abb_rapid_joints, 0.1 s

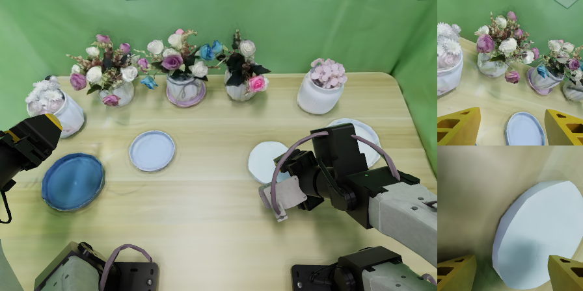R joints 15 63 19 -18 -11 -105, 215 -140 26, 40 30 -86, 74 46 50, 56. L joints 55 48 30 -23 59 5, 240 325 198, 93 -17 -34, 2 -87 49, 51. Camera -5 6 584, 48 2 -88, 2 -100 -1
T_ROB_R: MoveAbsJ [15.1,62.9,19.0,-18.1,-10.6,-104.9], vmax, fine, tool0;
T_ROB_R: g_MoveTo 55.8;
T_ROB_L: MoveAbsJ [54.6,47.7,29.6,-22.6,59.2,4.6], vmax, fine, tool0;
T_ROB_L: g_MoveTo 50.5;

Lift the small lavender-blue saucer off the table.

T_ROB_R: MoveAbsJ [15.6,59.2,24.7,-29.9,-7.5,-105.0], vmax, fine, tool0;
T_ROB_R: g_MoveTo 57.9;
T_ROB_L: MoveAbsJ [54.6,47.7,29.6,-22.6,59.3,4.6], vmax, fine, tool0;
T_ROB_L: g_MoveTo 51.3;
